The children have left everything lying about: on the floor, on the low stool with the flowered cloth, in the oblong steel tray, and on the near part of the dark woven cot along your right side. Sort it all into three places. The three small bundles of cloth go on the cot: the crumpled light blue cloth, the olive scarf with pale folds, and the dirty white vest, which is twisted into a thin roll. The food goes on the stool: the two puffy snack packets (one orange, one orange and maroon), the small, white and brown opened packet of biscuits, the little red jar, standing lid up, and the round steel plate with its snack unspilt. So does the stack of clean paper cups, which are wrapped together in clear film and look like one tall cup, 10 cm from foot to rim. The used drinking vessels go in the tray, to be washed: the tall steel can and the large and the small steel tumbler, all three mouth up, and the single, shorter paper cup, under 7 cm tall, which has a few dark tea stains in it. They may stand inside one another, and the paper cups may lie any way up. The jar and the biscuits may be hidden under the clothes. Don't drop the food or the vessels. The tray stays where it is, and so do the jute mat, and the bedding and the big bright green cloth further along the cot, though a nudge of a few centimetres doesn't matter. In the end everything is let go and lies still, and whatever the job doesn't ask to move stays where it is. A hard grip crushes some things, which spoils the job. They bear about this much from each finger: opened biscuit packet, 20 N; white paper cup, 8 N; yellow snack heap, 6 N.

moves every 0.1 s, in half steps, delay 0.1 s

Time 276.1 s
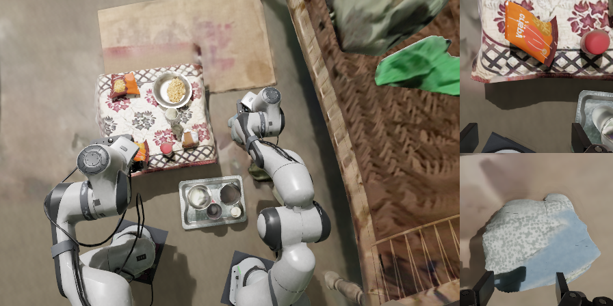C579 R573812328502600498489502599064e577694220 L445750263500600500598500520089e457668145

R500522527504488504500
R500522527504488504500
R500520527504488504500
R501522528506488503500
R501524528504488501500
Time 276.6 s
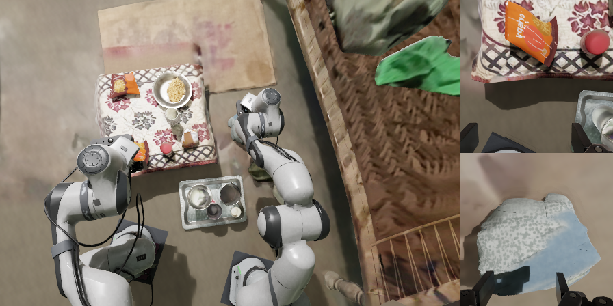C579 R573815328502600499484502599064e577696221 L445750263500600500598500520089e457668145

R500522527504488501500
R500524527504488504500
R500524527504488504500
R500522527504490504500
R500522527504490504500
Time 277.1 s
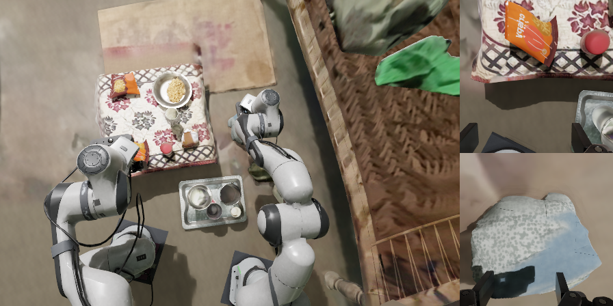C579 R574818329502600499480501598064e578698222 L445750263500600500598500520089e457668145

R498524526506490503500
R498522526504492501500
R500524524504492501500
R498524526503492503500
R498522526504492504500
